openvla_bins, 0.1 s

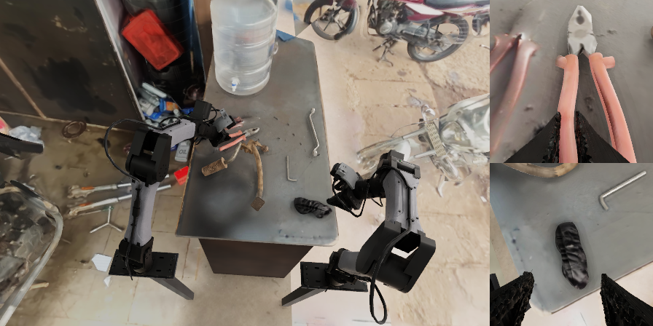R 289 103 863, -55 24 80, 54 -63 56, 64. L -74 -109 1121, 59 12 80, 49 74 -46, 15. Camera 922, 2 -53 -85

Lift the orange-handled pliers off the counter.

126 126 127 132 126 120 176 128 125 122 126 127 129 0
